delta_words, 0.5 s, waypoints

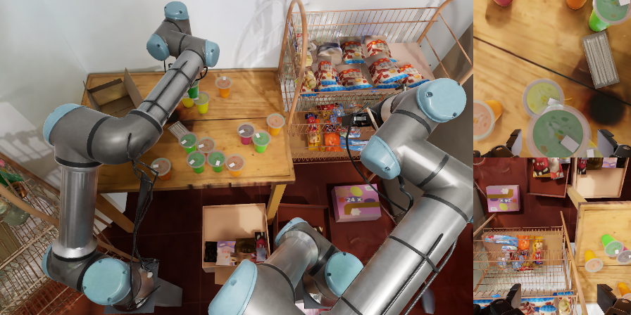R 347 657 470, -2 88 47, -100 -1 -3, 88. L -195 883 854, 0 100 0, -90 0 -44, 87. Camera 1066, 0 88 48, 100 0 0

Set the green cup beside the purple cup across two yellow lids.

L right 157 down 24 near 82 tipaway 0 open 1
